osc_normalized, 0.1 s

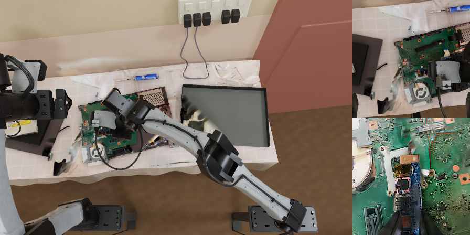R 290 257 35, -1 58 -81, 100 3 1, 18. L 276 348 311, 47 -2 -88, -1 -100 2, 98. Camera 12 7 889, 36 3 -93, 0 -100 -3

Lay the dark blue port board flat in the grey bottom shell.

[0.003, -0.060, 0.069, 0.015, -0.007, -0.040, 1.00, 0.000, 0.000, 0.000, 0.000, 0.000, 0.000, -1.00]
